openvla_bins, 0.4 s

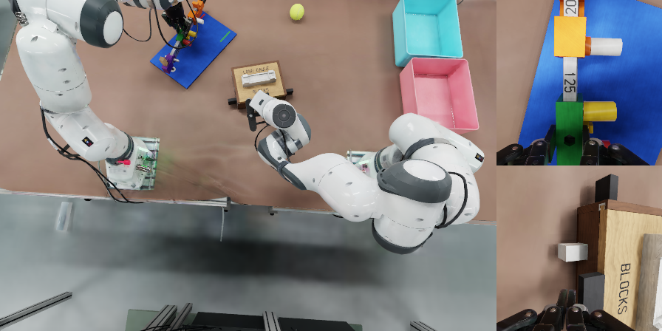R 71 -246 1050, -9 -29 95, -17 -94 -30, 3. L -298 -598 1113, 0 22 98, 93 35 -7, 28. Camera 1035, 0 -22 -98

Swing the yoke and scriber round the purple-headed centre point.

128 132 127 128 128 128 6 131 125 103 128 129 130 0
